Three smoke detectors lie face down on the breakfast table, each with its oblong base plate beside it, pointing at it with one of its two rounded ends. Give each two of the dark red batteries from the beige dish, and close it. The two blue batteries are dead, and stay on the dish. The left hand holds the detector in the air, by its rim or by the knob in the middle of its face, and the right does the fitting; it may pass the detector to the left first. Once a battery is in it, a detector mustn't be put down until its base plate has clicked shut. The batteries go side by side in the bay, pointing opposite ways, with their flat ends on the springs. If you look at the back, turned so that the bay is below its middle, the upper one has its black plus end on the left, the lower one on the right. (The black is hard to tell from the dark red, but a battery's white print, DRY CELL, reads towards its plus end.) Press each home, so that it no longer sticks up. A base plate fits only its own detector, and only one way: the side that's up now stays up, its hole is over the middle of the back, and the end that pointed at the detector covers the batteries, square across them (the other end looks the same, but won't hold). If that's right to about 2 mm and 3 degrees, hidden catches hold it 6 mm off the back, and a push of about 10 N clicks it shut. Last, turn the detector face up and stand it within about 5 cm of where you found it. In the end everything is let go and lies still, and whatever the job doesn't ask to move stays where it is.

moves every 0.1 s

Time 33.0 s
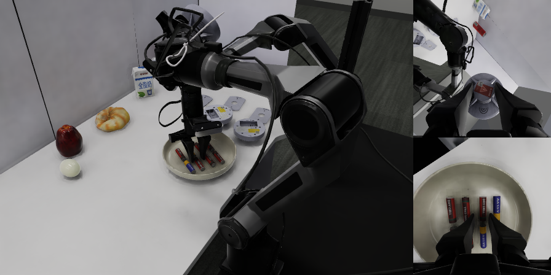C537 R497660434506596473411493456026 L496569434507517598430431517043

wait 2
R500498500
R500498500
R500498500
R499498500
R499498500499500501474
R499498500499500501474
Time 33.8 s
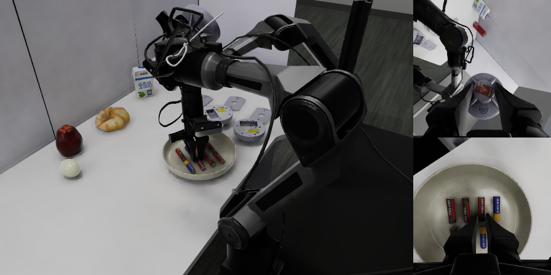C537 R497660434506596472411493456013 L496569434507517598430431517043

R499498500500500501488
R500498501500500500488
R500498501500500500488
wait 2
R499495501
R500491501
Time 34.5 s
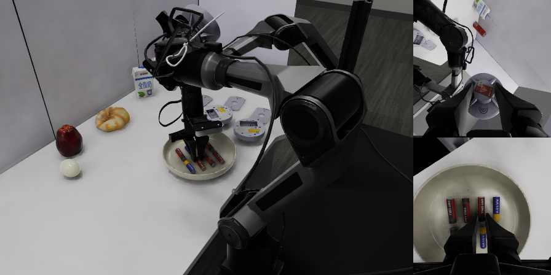C537 R497659434506596472411492456013 L496569434507517598430431517043

R501480502
R502471503500501499490
R511457510497508496490
R518447518495516493490
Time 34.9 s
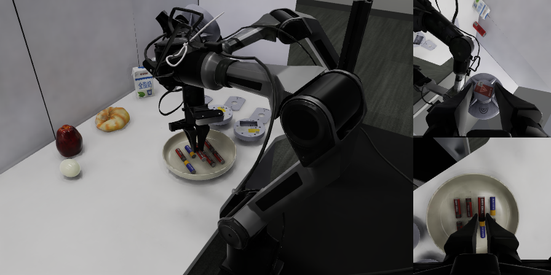C537 R498649435504595470409491459013 L496569434507517598430431517043

R526442526490529490490
R532442528486538487490
R533437525483543488490
R531432520481544491490
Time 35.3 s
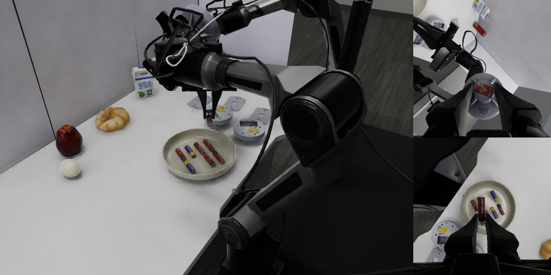C537 R506628445497590456400498501013 L496569434507517598430431517043

R530427514479543493490
R528424510478542495490
R526423505476541495490
R524422502474541495490
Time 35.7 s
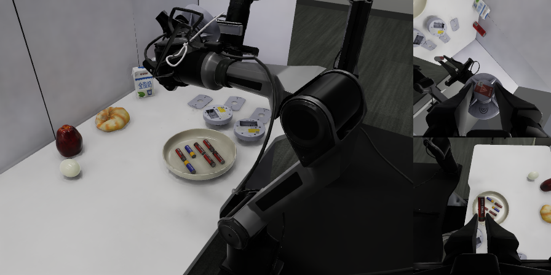C537 R515601449475578442412507548013 L496569434507517598430431517043

R519421498471540493490
R515420496469539492490
R509423491468534491490
R504425487467531491490
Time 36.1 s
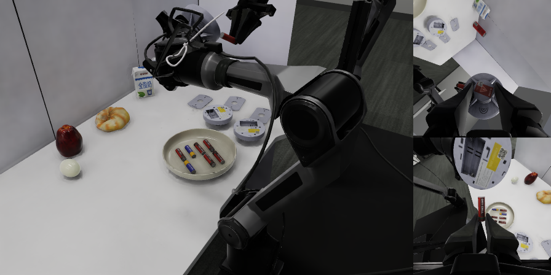C537 R520576447454561435441534573013 L496569434507517598430431517043

R492440480470525493490
R484455474474519494490
R481477473483511497490
R480492476490506498490
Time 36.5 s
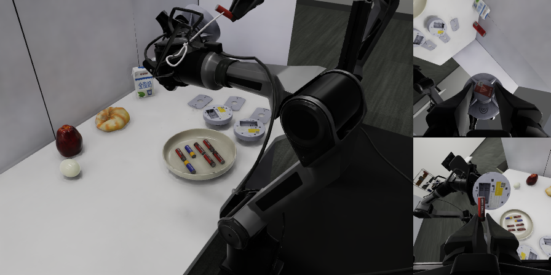C537 R517562439443547432459555573013 L496569434507517598430431517043

R484501485496503499490
R488502493
R492501498
R494501499
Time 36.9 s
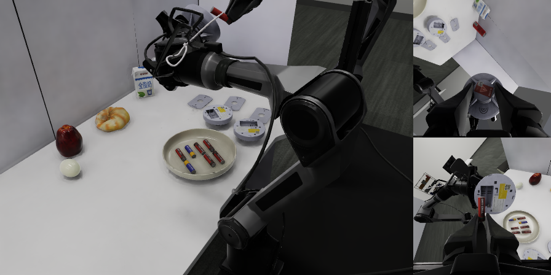C537 R515562437443546432460557572013 L496569434507517598430431517043

R494501499
R494501499
R495501500
R497501500
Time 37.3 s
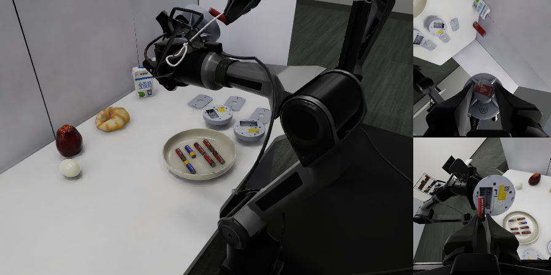C537 R514562437442546432461557572013 L496569434507517598430431517043

hold
hold
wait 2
R497502499500499500490
R495503499499497500490
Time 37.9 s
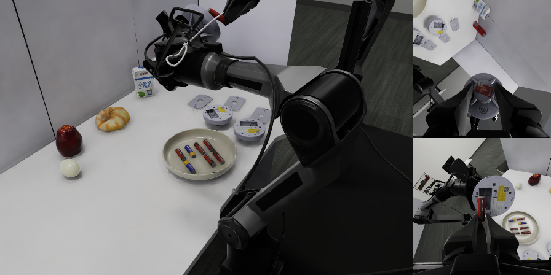C537 R513563436443546432461557572013 L496569434507517598430431517043

R493503497500496498490
R494502495501494496490
R494503493501496496490
R493507491501497497490
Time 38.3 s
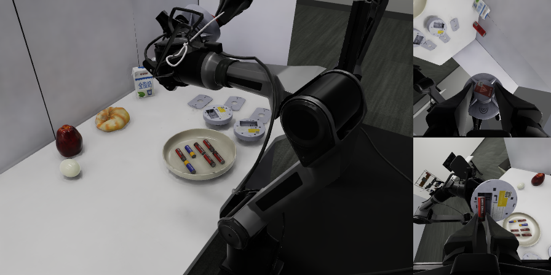C537 R510563435446547430459557571013 L496569433507517598430431517043

R493504493
R493499496
R491490501
R489485503
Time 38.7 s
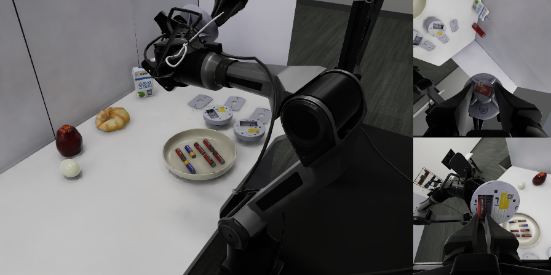C537 R507563434448550430459557571013 L494569433505517598429431515043

R490484503 L503499500
R491485503 L505500500
R493487502498502503490 L506502500499502502490
R493489501497503504490 L506503500499502502490
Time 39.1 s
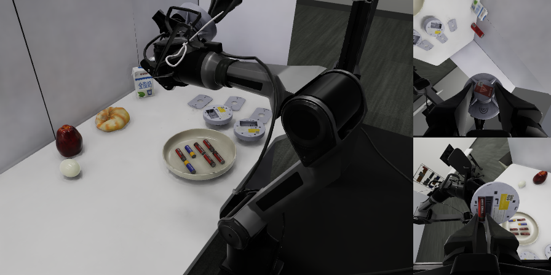C537 R506562434451552430459557571013 L494568433504516599428432514043

R492491500495506508490 L506503500
R491492499493509511490 L506503500
R490491500493509511490 L505502500
R490490500494508510490 L505501500
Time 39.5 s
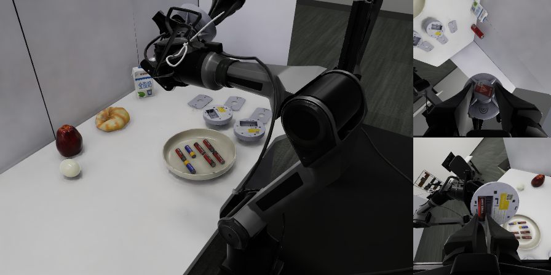C537 R506563434445547431460557571013 L493569433503517599429431514043

R491489500495506508490 L506500500
R492488501496504506490 L506500500500503501490
R493488501496503505490 L507500500500503501490
R494488501496503505490 L507500500500503501490
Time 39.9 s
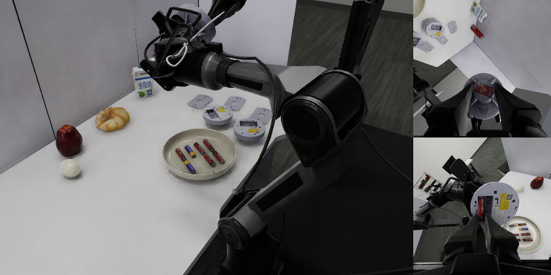C537 R505563433443546432459557572013 L493569433503517599429431514043

R494488501497503505490 L507500500500503501490
R494488501497503505490 L507500500500503501490
R498494499496503505490 L507500500500503501490
R502500498496503505490 L507500500500503501490
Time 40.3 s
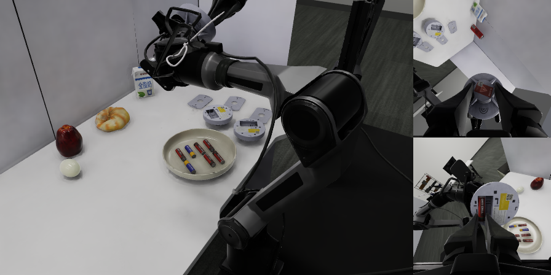C537 R505563433442544431459557571013 L493569433503517598429431514043

R505503497497503504490 L507500500500503501490
R506504497498502502490 L506500500
R504502498 L504499500
R502500498 L502498500
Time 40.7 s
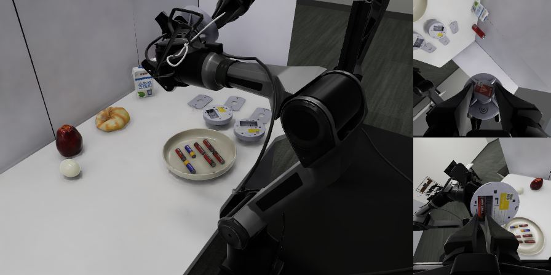C537 R507564433440542432460557571013 L495570433505518598431430517043

R501500498 L501497500
L501498500
L501498500
L500498500
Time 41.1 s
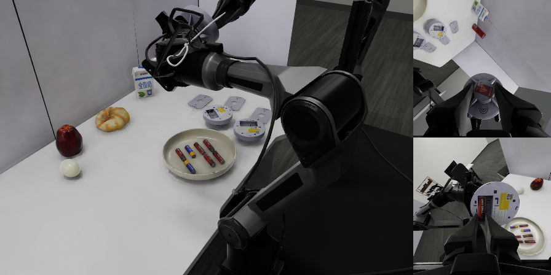C537 R507564433439541432459558571013 L495570433505518598431430517043

hold
hold
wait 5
R500500499500500501514
R500500499500500501509
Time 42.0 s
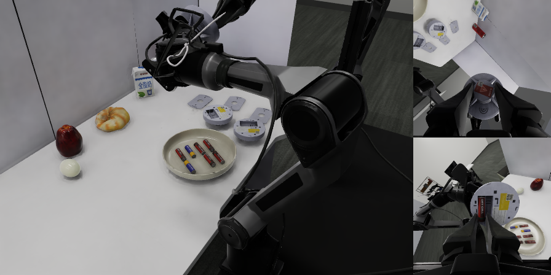C537 R507564433439540432459557571019 L496570433506518598431430517043

R500500499500500500505
R502503498 L496498500
R502505499 L494497501
R502505499 L494497501
R508500506501498497500 L495498500
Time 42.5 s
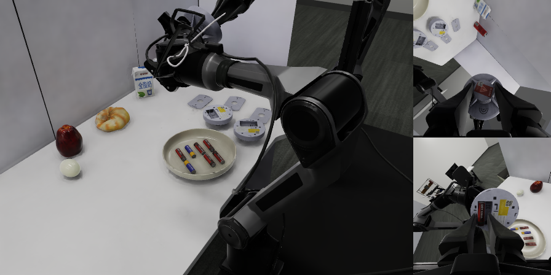C537 R507563433438539432459557571021 L497570433508518598431430519043

R514495513502497496500 L495498500
R514492514502497497500 L495498500
R511489515 L492499500
R507490510 L492499500500497500490
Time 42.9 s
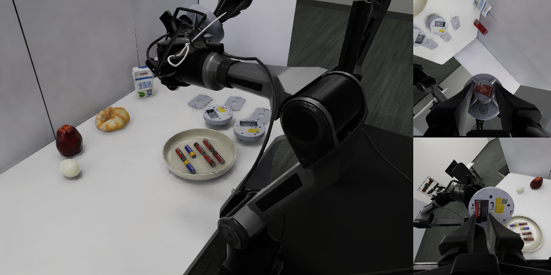C537 R509562436441542431460559570021 L498569434509517598431430519043

R505491506 L492500500
R503494503 L493501500
R502496502 L494502500
R501499500501500500479 L496502500
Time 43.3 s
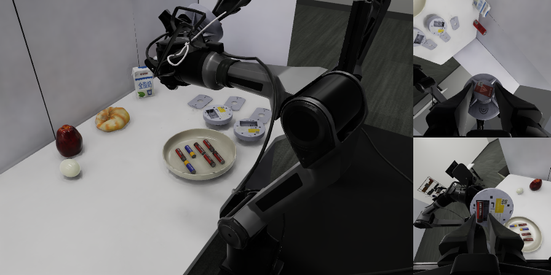C537 R509561436440541431459558570014 L497569434509517598431430518043

R499501498501500500479 L497502500
R496504496501500500493 L498502500
R493505494
R488510492
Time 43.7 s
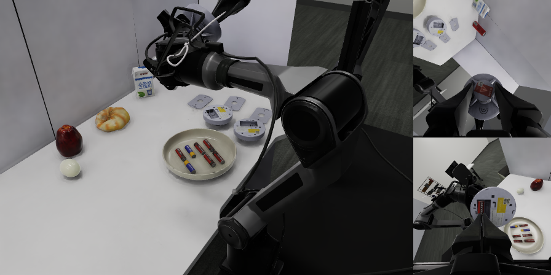C537 R507561434440541431459558570000 L496569433507517598431430517043

R484514491
R485517491
R486516493 L502501501
R492513493 L507499501
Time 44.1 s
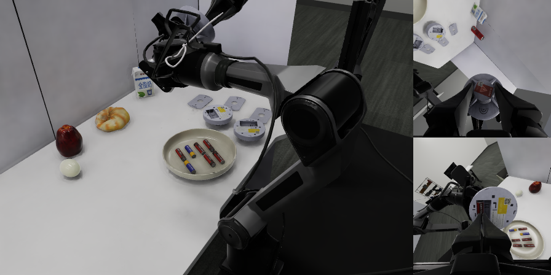C537 R503564433438541433460557572000 L492570433502518598430430515043

R496512493500498498500 L511498501501504500490
R498511492500497497500 L513496501501505500490
R499511492500497497500 L514496501501506500490
R500511492500497497500 L515496501501506499490
R500510492500497497500 L515496501501506499490
R512500499500497497500 L515496501502506500490
R523489507500497497500 L515496501502506500490
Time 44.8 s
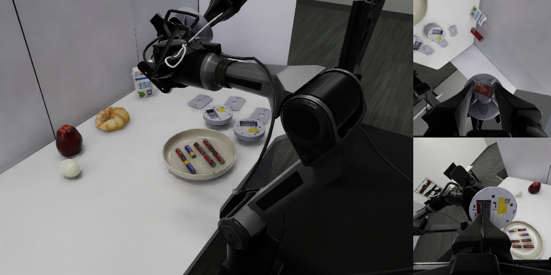C537 R503564433438541433460557572000 L492571433502518598430430515043

R528490516500498494500 L515496501501506500490
R529491525500499493500 L510497500501504500490
R520514533501503483514 L500498499
R513538536501507473507 L495499499
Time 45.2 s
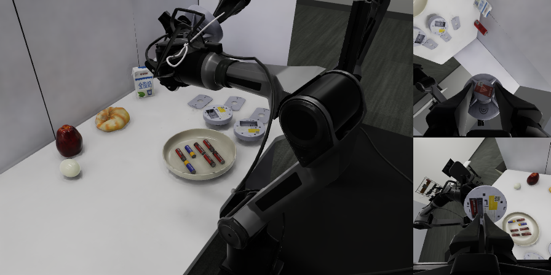C537 R509565440443547433468562571006 L497570434509517598430431519043

R505561532501511463505 L494499499
R499578528501513457500 L494499499
R495588524502516455505 L495499499
R494590521504518455500 L496500499
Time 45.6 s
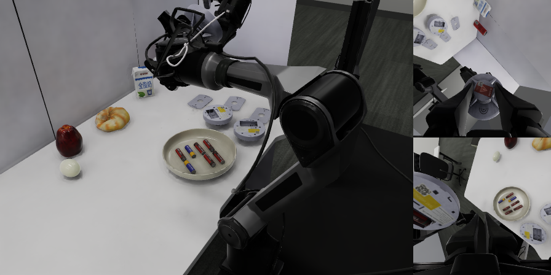C537 R507589448460571442509566574011 L497569434509517598430431518043

R491587517505521456507 L497500500
R489584513505523457505
R484580506507526460507
R481578503509528462505
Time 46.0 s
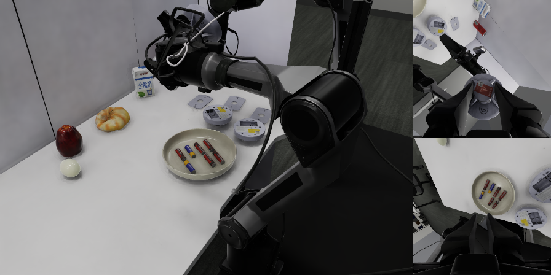C537 R500618451483588455557546569019 L496569434508517598430431518043

R483576501510527467507
R486573502511526472505
R491563503509519480500
R494554503507513486500
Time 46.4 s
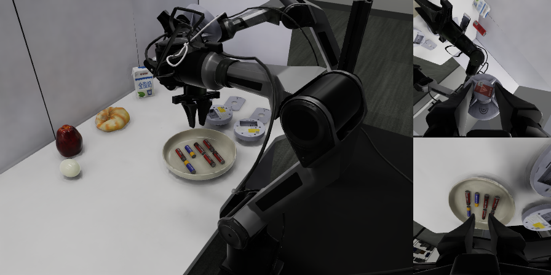C537 R496644450502594467583517554024 L496569434508517598430431518043

R496540504505507492500
R496530504503503496500
R498515505
R499504505
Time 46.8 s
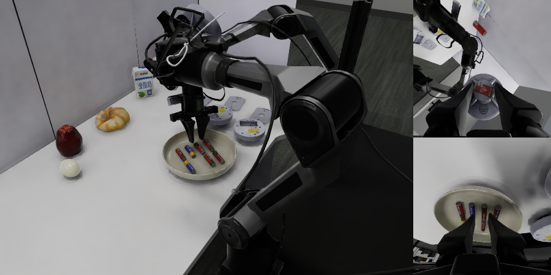C537 R495654449506595469586511550024 L496569434508517598430431518043

R499498505
R500497505
R500497505
R501497505
R501497505
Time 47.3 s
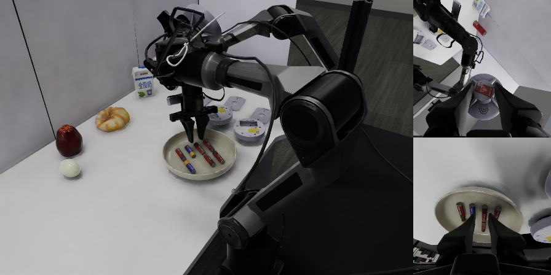C537 R495654449505595470585511551024 L496569434508517598430431518043

R500498503
R500497502
R500498501
R501498501
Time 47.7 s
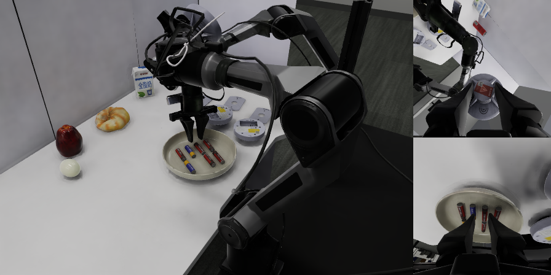C537 R495654450505595470585511551024 L496569434508517598430431518043

R501498501
R501499501
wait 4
R502500503
R504502506500501501500
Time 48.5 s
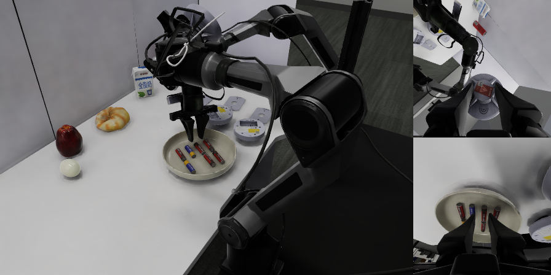C537 R495654450505595470585511551024 L496569434508517598430431518043

R504504505
R502507502
R499510500
R498513499
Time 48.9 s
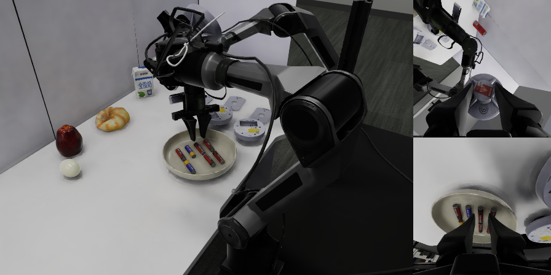C537 R496654452505595471585511551024 L496569434508517598430431518043

R498515499
R498518498
R499518498
R500516498
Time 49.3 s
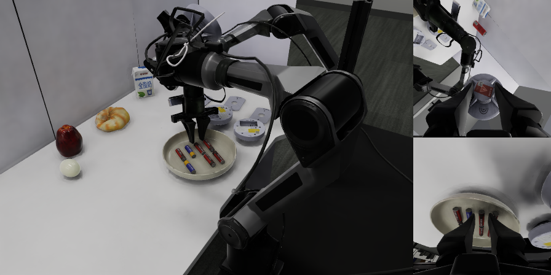C537 R495657452504596471585512551024 L496569434508517598430431518043

R501513498
R501511498
R501510498
R501509498
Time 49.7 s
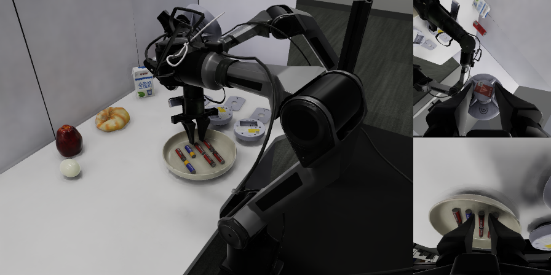C537 R495658452504596471585512551024 L496569434508517598430431518043

R501509498
R501507498
R501504498
R500502499
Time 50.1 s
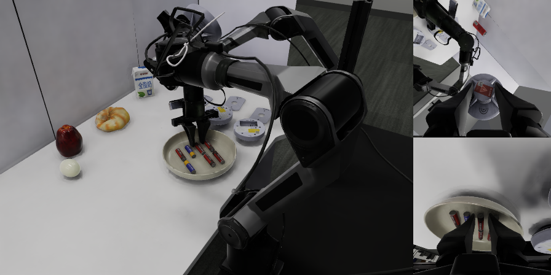C537 R496660452505595471586511550024 L496569434508517598430431518043

hold
hold
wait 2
R500499499500500500475
R500500499500500500475
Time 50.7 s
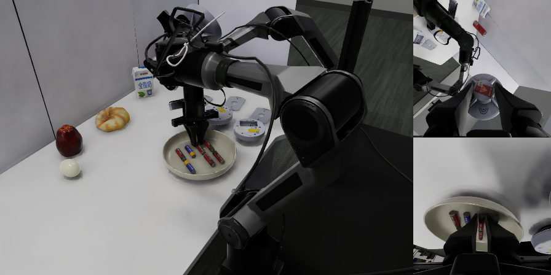C537 R496660452505595471586511550013 L496569434508517598430431518043

R500500500500500500488
R500500500500500500488
R500499500500500500488
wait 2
R500495500
R501491501
R501480501
R501468501499500501490
R502449501497496504490
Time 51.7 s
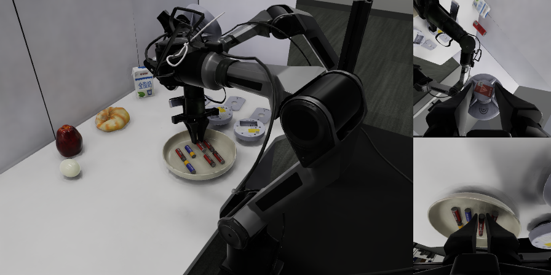C537 R496656451505595470585512551013 L496569434508517598430431518043

R502435502494493507490
R504422503490486516490
R506415504487480523490
R510413505488474530490
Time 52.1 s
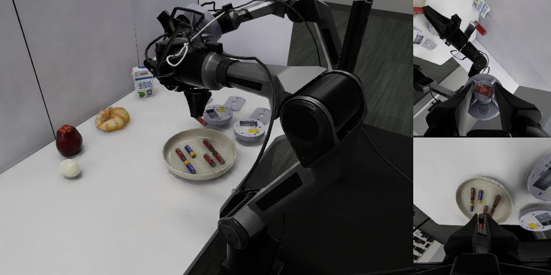C537 R496631452492591459572533561013 L496569434508517598430431518043

R513415504490472533490
R515416503494474535490
R515416502497476537490
R514415500498479537490
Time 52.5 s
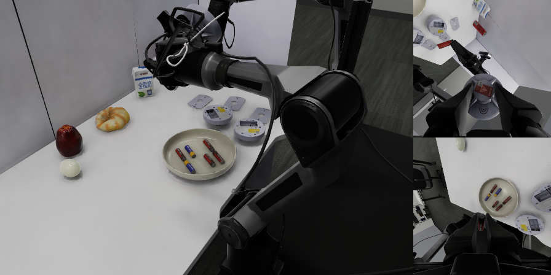C537 R499604453471580447534560572013 L496569434508517598430431518043

R512415499499482537490
R512416497499484537490
R512414495500486538490
R513416491501487538490
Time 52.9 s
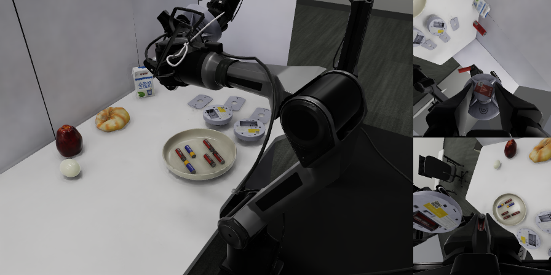C537 R503578452453563438494568573013 L496569434508517598430431518043

R512418488501489537490
R505431483501491533490
R499443479501494530490
R494465477501496521490
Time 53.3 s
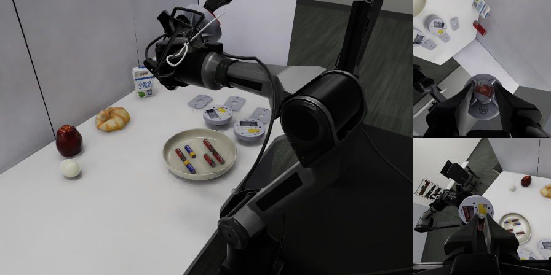C537 R504559446441545433465561571013 L496569434508517598430431518043

R491481477500498514490
R494489486500499508490
R496492494500500505490
R497495498
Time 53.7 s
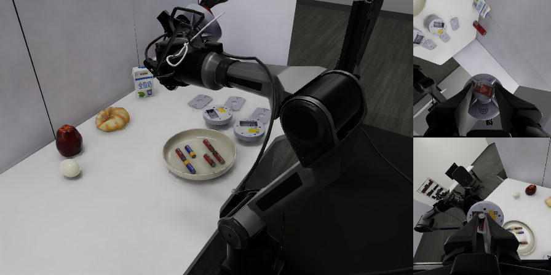C537 R503556442439541432459558571013 L496569434508517598430431518043

R498496499
R498496500
R498496500
R498496500
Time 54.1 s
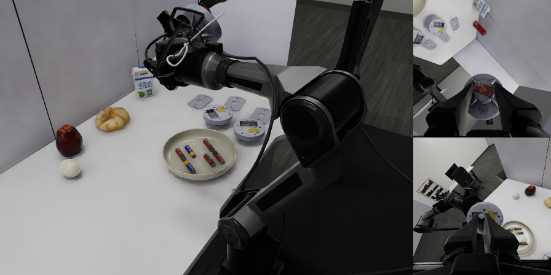C537 R502556442438540432459557571013 L496569434508517598430431518043

R499497500
hold
hold
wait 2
R501499499502502501490
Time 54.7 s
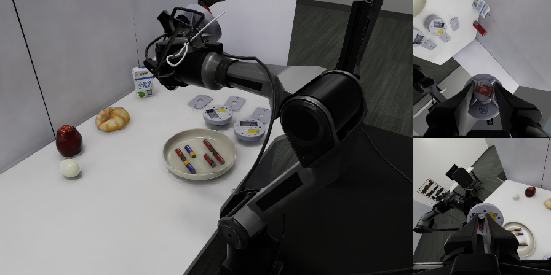C537 R502555442438539432458557571013 L496569434508517598430431518043

R502498498504504502490
R501500497503506503490
R501502497501506505490
R498505495499505504490
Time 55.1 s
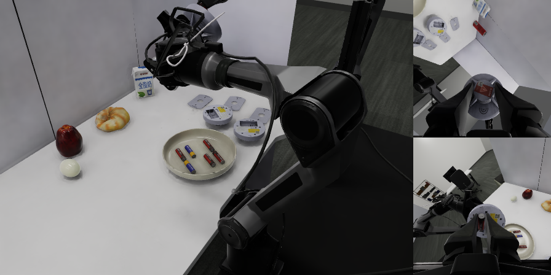C537 R501556440434538436460554574013 L496569434508517598430431518043

R495507494500503502490
R498508495
R503510496
R508517496
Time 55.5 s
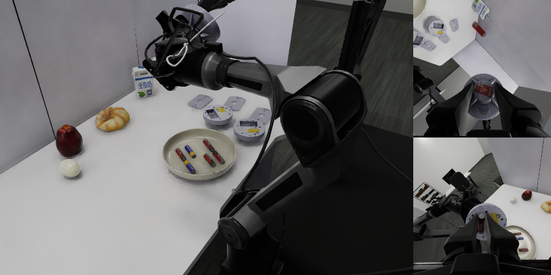C537 R500558438431537437461553575013 L495569433506517598430430517043

R514520495
R514518495 L502500500
R514518494501498498490 L502499500
R511517493502496496490 L500498500
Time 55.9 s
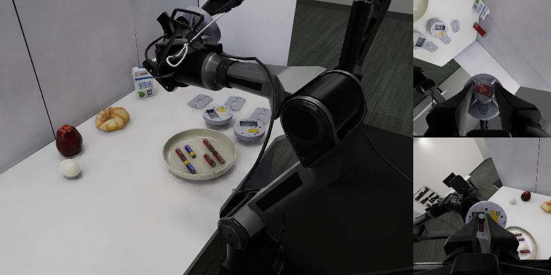C537 R502559438428533439461554575013 L496570433507518598431430518043

R509516493503495495490 L500497500
R507516492505492491490 L499497500
R505516491507489488490 L500497500
R505517491507489486490 L500498500
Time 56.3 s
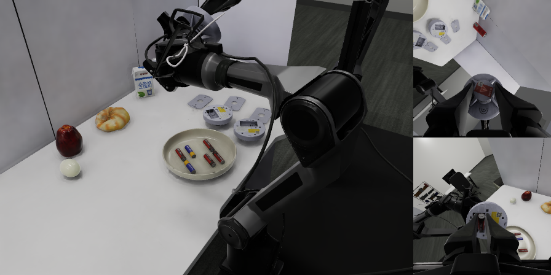C537 R501559438432537437459552575013 L496570433507518598431430518043

R505518492506490485490 L500498500
R506518493504492488490
R507518493503494490490
R507518494502495492490
